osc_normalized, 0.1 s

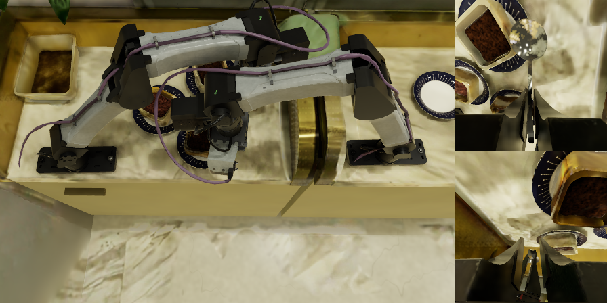R 67 -9 90, 17 -11 -98, 17 98 -8, 24. L 156 -25 93, 39 11 -91, -23 -95 -21, 8. Camera -287 16 830, 35 -1 -94, -2 -100 0

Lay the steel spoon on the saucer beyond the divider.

[0.001, 0.001, 0.003, -0.001, 0.001, 0.004, 1.00, 0.000, 0.000, 0.000, 0.000, 0.000, 0.000, 1.00]
